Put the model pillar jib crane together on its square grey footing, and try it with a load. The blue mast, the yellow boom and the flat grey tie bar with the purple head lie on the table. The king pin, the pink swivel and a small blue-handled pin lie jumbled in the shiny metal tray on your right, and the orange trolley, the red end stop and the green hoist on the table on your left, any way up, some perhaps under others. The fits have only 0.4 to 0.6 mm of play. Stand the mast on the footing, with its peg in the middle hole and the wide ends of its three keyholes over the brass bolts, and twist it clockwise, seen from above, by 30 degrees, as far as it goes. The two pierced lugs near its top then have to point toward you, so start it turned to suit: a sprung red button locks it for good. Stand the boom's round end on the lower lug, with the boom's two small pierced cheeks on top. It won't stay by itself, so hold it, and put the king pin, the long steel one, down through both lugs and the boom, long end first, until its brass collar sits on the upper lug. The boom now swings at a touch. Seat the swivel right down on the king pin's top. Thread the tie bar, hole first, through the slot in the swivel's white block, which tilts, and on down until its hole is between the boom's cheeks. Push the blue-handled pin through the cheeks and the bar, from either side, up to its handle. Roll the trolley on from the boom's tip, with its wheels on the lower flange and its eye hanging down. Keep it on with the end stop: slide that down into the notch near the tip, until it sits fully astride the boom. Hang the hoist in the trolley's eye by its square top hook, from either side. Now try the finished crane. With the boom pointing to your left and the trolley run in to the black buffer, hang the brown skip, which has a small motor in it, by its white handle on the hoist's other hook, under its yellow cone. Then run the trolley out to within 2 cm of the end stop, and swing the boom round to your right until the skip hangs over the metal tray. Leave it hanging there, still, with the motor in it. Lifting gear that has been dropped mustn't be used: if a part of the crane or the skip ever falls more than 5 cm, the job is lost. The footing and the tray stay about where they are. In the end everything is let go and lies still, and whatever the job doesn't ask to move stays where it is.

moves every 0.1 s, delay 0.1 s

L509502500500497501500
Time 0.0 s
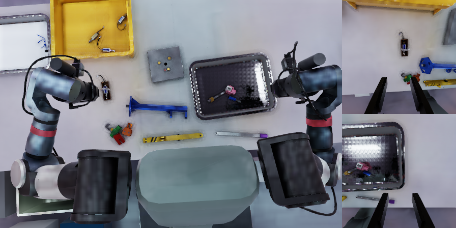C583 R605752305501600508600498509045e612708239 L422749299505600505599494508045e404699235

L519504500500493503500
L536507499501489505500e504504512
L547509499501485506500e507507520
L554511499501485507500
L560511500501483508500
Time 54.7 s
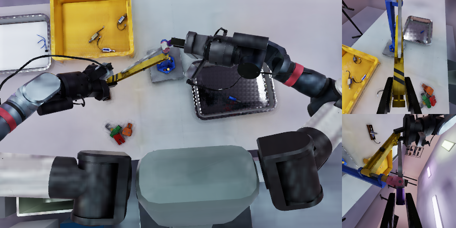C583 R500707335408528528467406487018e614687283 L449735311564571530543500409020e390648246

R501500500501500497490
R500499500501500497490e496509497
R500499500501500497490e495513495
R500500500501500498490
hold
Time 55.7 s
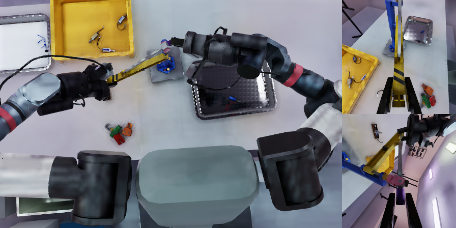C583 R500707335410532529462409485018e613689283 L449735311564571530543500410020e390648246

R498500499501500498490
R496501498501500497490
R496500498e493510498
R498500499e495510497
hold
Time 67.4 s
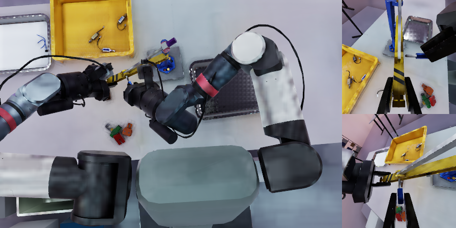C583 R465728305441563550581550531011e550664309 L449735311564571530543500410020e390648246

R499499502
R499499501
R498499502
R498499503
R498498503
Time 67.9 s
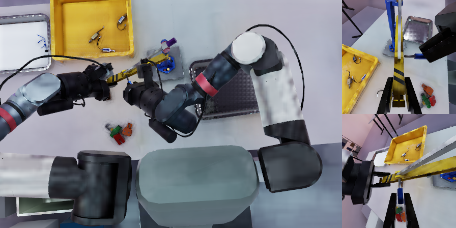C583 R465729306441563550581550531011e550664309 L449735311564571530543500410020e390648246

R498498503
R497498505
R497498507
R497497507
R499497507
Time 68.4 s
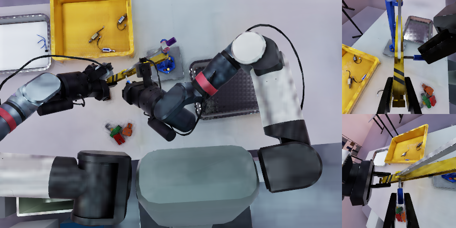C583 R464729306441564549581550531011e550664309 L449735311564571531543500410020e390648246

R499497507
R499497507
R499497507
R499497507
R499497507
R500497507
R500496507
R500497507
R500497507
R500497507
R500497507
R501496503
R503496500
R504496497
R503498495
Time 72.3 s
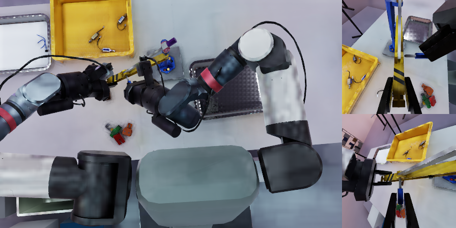C583 R465728306438565545578551535011e554662310 L450735311564571530543500410020e390648246

R499499502
R499499503
R499499503
R498499505
R497499506
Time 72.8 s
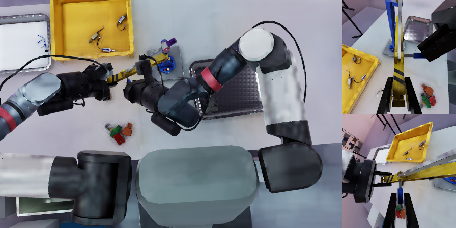C583 R464728307438565544578551536011e554662310 L449735311564571530543500410020e390648246

R498499505
R499499503
R500499502
R500499502
R500499502
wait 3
R498499504
R497499507
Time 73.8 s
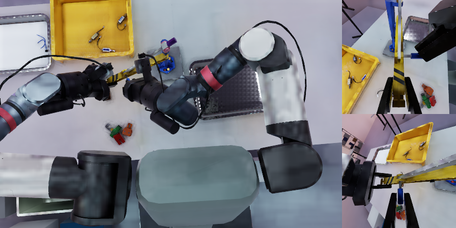C583 R463728308438565544578551535011e554661310 L449735311564571531543500410020e390648246

R497499507
R497499507
R497499507
R497499507
R498499505
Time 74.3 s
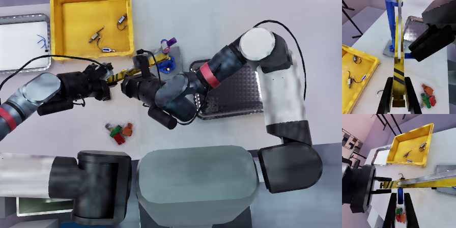C583 R462728311438565544578551535011e554661311 L449735311564571531543500410020e390648246

R499499502
R499499502
R499499502
R500499502
R500499502
R500499502
R500499502
R500499502
R500499502
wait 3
R500499502500500500514
R500499502500500500512
R500499501500500500509
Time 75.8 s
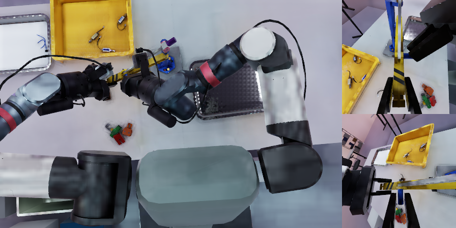C583 R462727313438564545578551535022e554660311 L449735311564571530543500410020e390648246

R500503494
R500503495
R500502496
R500502498 L500500500500500500514
L500500500500500500514
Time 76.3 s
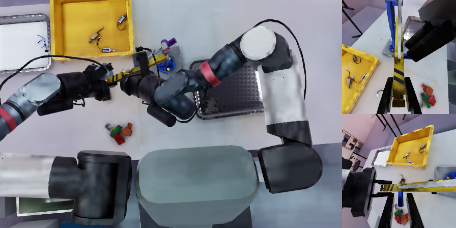C583 R462727312438564545578551536022e554660311 L449735311564571530543500410026e390648246

L500500500500500500512
hold
hold
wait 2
R507492495 L493492497
R514485491500499499500 L486484493
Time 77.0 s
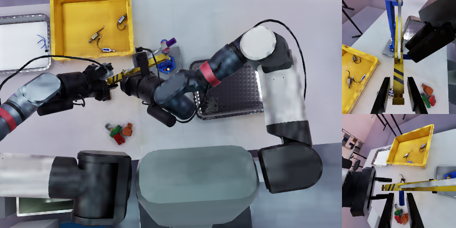C583 R463727311438565544578551536022e555657311 L449734311564570530543500410033e391645245

R512478498504489491500 L476483493499496501500
R508477506508479484500 L470484493497492501500
R505473513511472479500e508451497 L461496500493481503500
R505475516512468476500e504453492 L453508508489471504500
R503477515510462476500 L446514510488463504500
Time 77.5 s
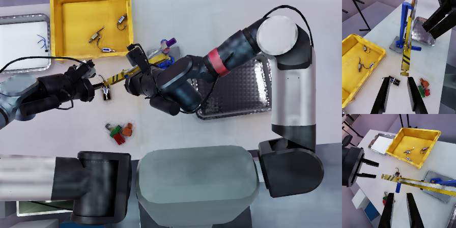C583 R468719311446579530570522568022e558642310 L432729310553575539565494424033e394631245

R503478517510457476500e496468491 L439515511488459504500
R503483519509452476500 L441513506488457502500
R503487517507445476500 L443511504490456501500
R502493516505438477500e489532506 L457512501493456496500
R502499513502432476500e481545506 L469513500495457493500
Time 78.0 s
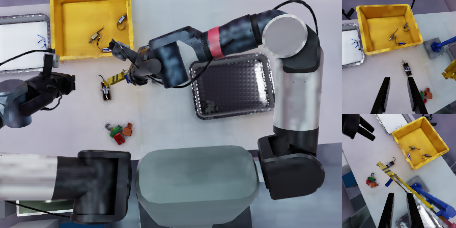C583 R470715318461590517532496595022e555635308 L403736314514585551599486496033e395629245

R504505509498433478500e475549504 L488516500497458487500
R505509505495435480500e470547500 L499518500500458485500
R505509501493445485500e472541498 L507519499501459484500
R505508498492456489500e475533496 L509518498502459483500
R503506496493473494500e483523497 L510519493501459483500
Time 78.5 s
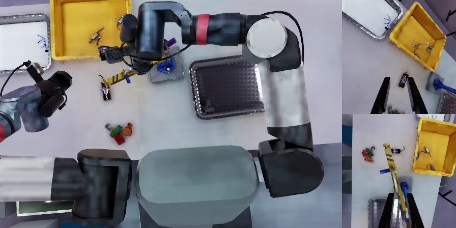C583 R472718323479598496462496593022e549647309 L401746312493585553558460571033e391640244

R501503496495490498500e492513498 L511520488500459484500
R500500498 L515521484500459484500
L518522480499459484500
L529527476497460483500
L540531475496462481500
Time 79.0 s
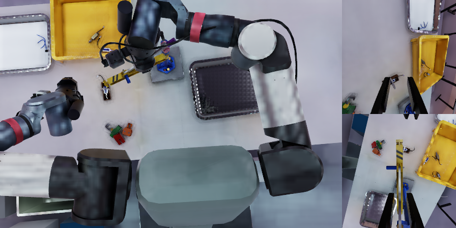C583 R472718322481598491458500591022e546651308 L407757304482589542487455588033e390652246

L551533474494466481500
L554532475493469482500
Re500507500 L557527472492470484500
Re500508500 L557522468491470486500
L556514467489472488500
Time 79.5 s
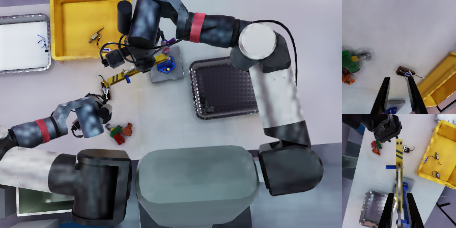C583 R472718322481598491458500591022e546652309 L436772287491598519424481562033e393674249

L554509465487474490500
L545504471489479492500
L538503476491483493500
L524502484494488496500e511523491
L517501489496492497500e509520488
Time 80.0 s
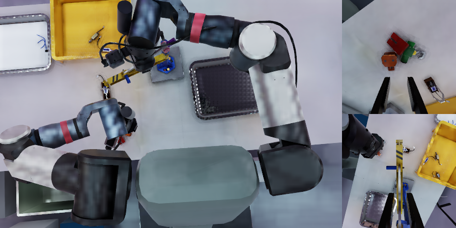C583 R472718322481598492458499591022e546653309 L454774274498600501407498536033e399688248

L509501494498496498500
L504500498
hold
hold
R499506499 L501508499
R497512498 L501515499
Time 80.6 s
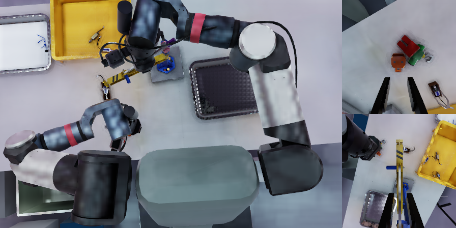C583 R472719322481598492458500591022e546653308 L456775274500600500406500534033e401693246

R497516498501500500494 L500518499
R497516498501500500494 L500518499e507513490
R498513498500499500495 L500516499e507513489
R498509498 L501514499
R499505500500500500493 L500512500
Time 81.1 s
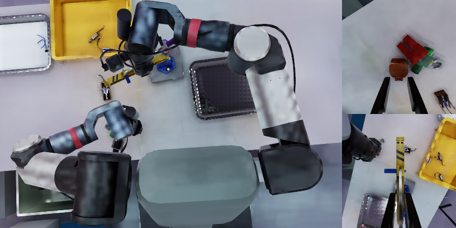C583 R471725321481598492458499591016e545656308 L456783273500600500406500534033e403697243

R500502500500500500494 L500511500
L500506499500500500468
L500502500500500500468
L500501500500500500482
L500501500500500500484
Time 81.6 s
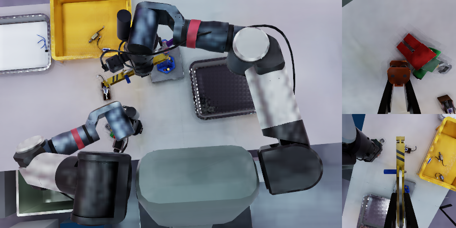C583 R470726321481598492458499591009e544657308 L456786273500600500406500533018e404698243

L500501500500500500484
L500501500500500500484
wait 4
L500490500
L500479500
L495472506505510505490
L491472511509519510490
L489476514513528515490e500499504
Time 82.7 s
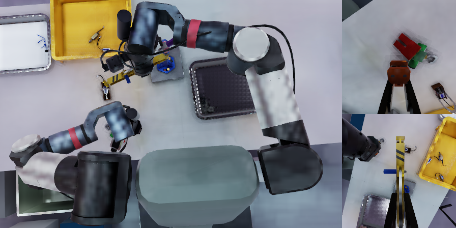C583 R470726321481598492458499591009e544657308 L454776275493600506411491546018e402696244

L486479516516534518490e500500501
L488481515515535520490
L486481515514534522490
L486481517513533525490
L485481516512531527490
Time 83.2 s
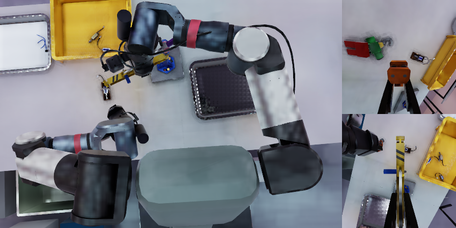C583 R470726321481598492458499591009e544657308 L446765286471582548473444579018e403696246

L487481516510529530490e505507498
L486481516510527533490e505509494
L486482514508523534490
L485482514507522536490
L487481517507519538490e506509491
